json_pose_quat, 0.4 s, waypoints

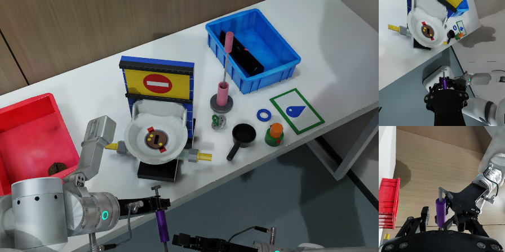R 348 155 142, 54 79 30, -35 -11 93, 37. L 418 177 177, 11 -60 -79, -41 -75 52, 16. Camera 151 252 830, 50 -26 -83, -46 -89 0
{"right": {"position": [0.348, 0.155, 0.142], "rotation": [0.323, 0.112, 0.581, 0.738], "gripper": 0.037}, "left": {"position": [0.418, 0.177, 0.177], "rotation": [0.301, 0.929, -0.180, 0.117], "gripper": 0.016}}

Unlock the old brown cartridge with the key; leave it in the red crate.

{"right": {"position": [0.364, 0.179, 0.152], "rotation": [0.327, 0.108, 0.580, 0.738], "gripper": 0.036}, "left": {"position": [0.418, 0.176, 0.177], "gripper": 0.000}}
